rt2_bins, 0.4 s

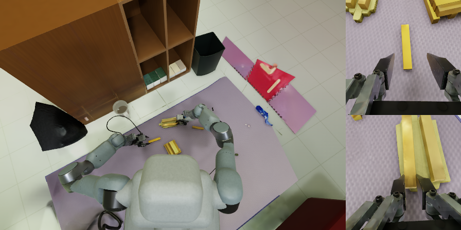R 507 -17 33, -6 57 -82, 99 12 1, 16. L 353 195 71, 19 -59 -78, -96 -29 -1, 48. Camera 30 -10 1505, 35 1 -94, 2 -100 -1

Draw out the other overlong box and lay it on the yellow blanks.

0 128 128 128 128 128 128 222 129 133 127 123 129 135 141
